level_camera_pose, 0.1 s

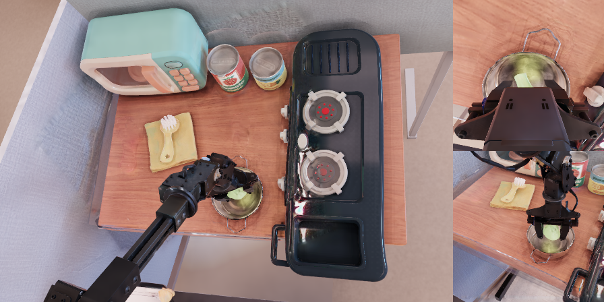R -187 707 139, 1 100 2, 97 -1 26, 34. Camera 741, -27 92 28, 96 28 0
R453677285501600502597499526034

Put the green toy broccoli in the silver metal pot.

R453679284500600500597500526000
